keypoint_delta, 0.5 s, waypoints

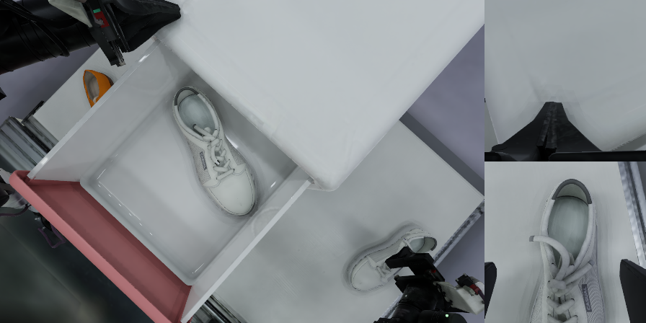R 410 718 -196, 66 54 52, 61 1 -79, 88. L -88 361 206, 91 15 39, 39 2 -92, 0. Camera 870, 0 100 6, 100 0 0

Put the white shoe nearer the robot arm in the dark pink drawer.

R517524510493518492492518481 L505516505496524498495525498
